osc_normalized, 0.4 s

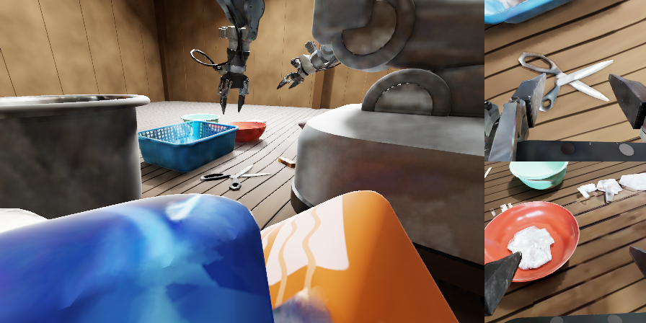R 382 -437 292, 80 -15 -58, -19 -98 -1, 101. L 325 71 235, 24 -10 -97, -30 -96 3, 62. Camera -153 670 330, 55 -76 -35, -81 -59 0

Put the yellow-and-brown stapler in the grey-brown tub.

[0.000, 0.000, 0.000, 0.000, 0.000, 0.000, -1.00, -0.154, -0.207, -0.126, 0.006, 0.027, -0.057, -0.24]
